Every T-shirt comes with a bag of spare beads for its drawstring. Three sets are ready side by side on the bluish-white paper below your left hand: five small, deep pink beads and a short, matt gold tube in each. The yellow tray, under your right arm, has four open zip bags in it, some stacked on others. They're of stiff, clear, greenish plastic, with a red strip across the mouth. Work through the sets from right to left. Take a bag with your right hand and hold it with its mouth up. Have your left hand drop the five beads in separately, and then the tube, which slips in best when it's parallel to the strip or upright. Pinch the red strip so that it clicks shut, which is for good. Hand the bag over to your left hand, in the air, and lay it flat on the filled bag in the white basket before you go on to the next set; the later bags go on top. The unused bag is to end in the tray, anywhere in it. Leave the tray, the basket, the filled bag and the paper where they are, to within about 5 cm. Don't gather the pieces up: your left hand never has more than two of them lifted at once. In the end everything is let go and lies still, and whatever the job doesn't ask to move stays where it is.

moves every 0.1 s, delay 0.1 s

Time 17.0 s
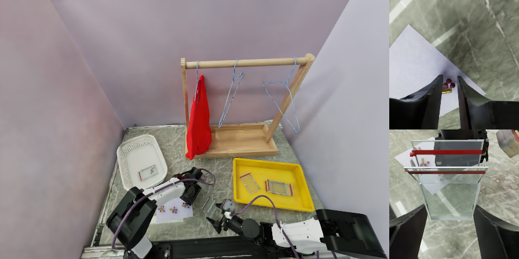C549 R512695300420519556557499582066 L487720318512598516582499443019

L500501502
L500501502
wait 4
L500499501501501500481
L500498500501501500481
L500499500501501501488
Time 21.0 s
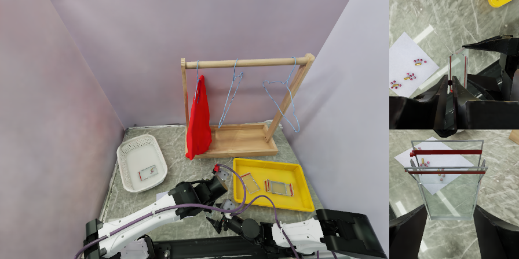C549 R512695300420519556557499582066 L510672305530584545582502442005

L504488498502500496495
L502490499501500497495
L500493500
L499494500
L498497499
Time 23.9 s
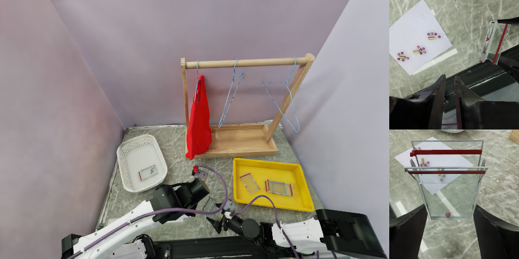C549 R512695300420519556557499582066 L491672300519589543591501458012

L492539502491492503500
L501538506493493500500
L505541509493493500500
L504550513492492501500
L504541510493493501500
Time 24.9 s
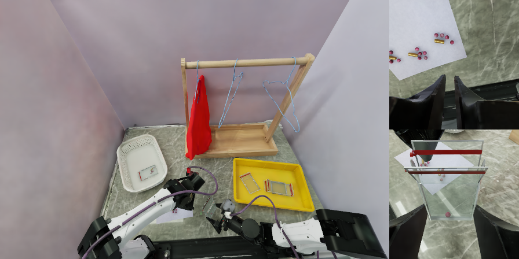C549 R512695300420519556557499582066 L486700308504596529598502478012

L505531506496495498500
L503532506495495499500
L500531503494495500500
L500527500495496500500
L500520498496497499500
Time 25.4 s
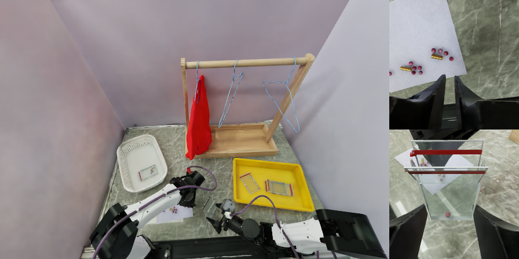C549 R512695300420519556557499582066 L487709312503597525599502484012

L499518497496497500500
L498518496496497500500
L497520496495497501500
L497521496495497501500
L497521495495497501500
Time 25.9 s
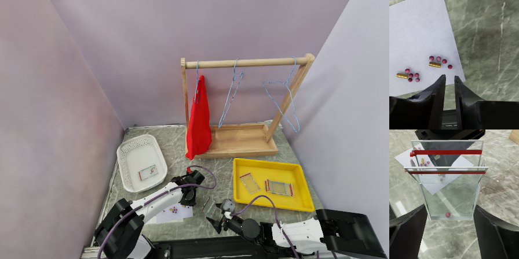C549 R512695300420519556557499582066 L487712314503597524599501486012

L497519494496497500500
L497515493496498500500
L497513493496498500500
L497511493496499501500
L497511492496499501500
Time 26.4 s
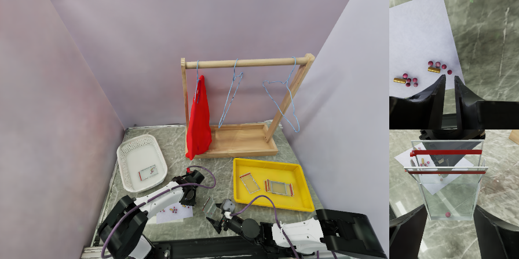C549 R512695300420519556557499582066 L487714314503597524599500488012

L497511492497499501500
L497509493497499501500
L497506494
L499503497
hold
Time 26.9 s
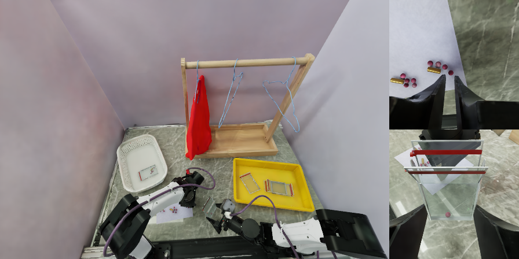C549 R512695300420519556557499582066 L486717313502598521599501489012

hold
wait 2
L501501499
L501502498
L501505498
L501506499
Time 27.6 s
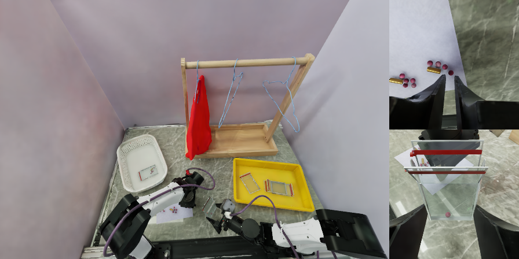C549 R512695300420519556557499582066 L486717312502598520599501489012

L501508499
L502509499
L502506499
L502503500
L502501500
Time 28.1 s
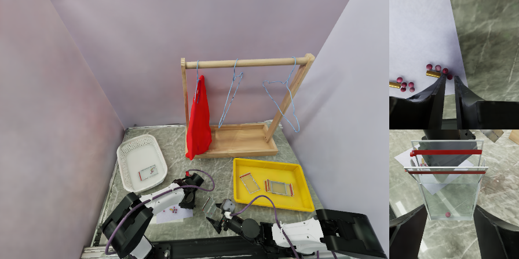C549 R512695300420519556557499582066 L486720312501598520599501489012

L502500500
hold
hold
hold
L501500500500501500488
L501500500500500500488
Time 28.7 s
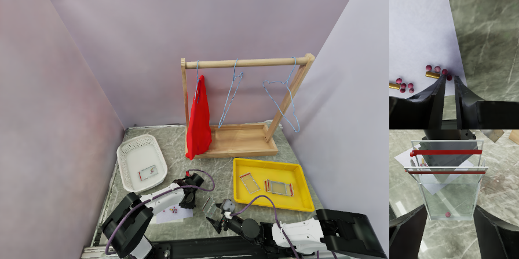C549 R512695300420519556557499582066 L486720312502598520599501489009

L500500500500500500495
L500500500500500500495
L500500500500500500495
L500479495502503499495
L499459489504505499495
L499440482507509499495
L499427480510511498495
L498425479511512498495
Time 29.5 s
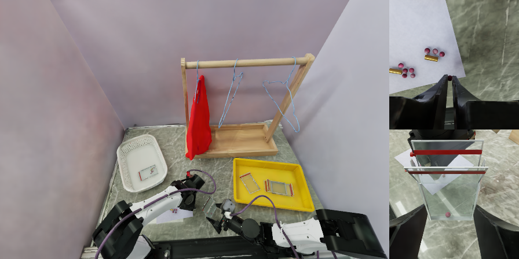C549 R512695300420519556557499582066 L488711308505597524599498484006

L493429476510512501495
L490433475509512502495
L489433476509512502495
L494434478510513501495
L499434480512514501495
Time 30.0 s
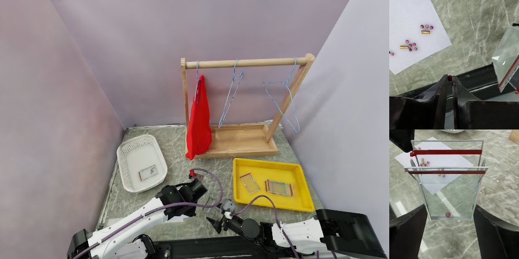C549 R512695300420519556557499582066 L491684300517592535594495467006

L511450491512514500495
L520467502511512500495
L523482510510510501495
L525493515508508501495
L526494515508507498495
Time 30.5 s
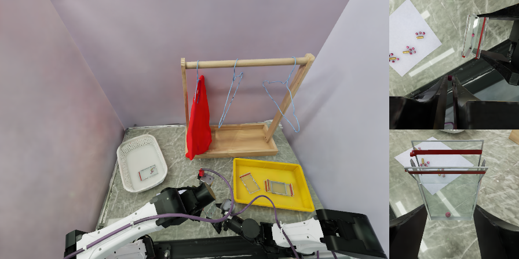C549 R512695300420519556557499582066 L499670296524588541587498451006

L525492515508506496495
L524490515508505495495
L521490514508504495495
L517489512507503495495
L514489511507503495495
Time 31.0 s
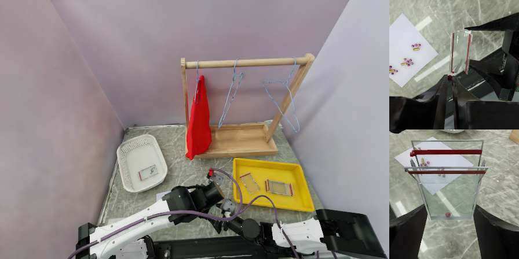C549 R512695300420519556557499582066 L505672299527587542584500446006

L513490510506503496495
L514493510506503496495
L514494510505503497495
L514495510505503497495
L511494509505502497495
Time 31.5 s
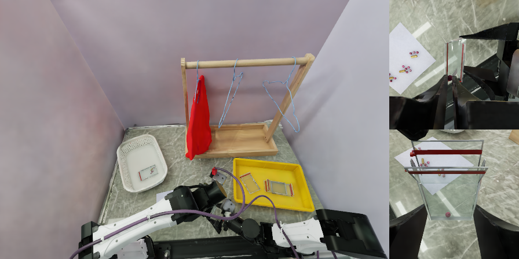C549 R512695300420519556557499582066 L509672301530585544583500444006

L508493507505502497495
L506492506504501497495
L504492506504501498495
L503492506504501498495
L503493505504501498495
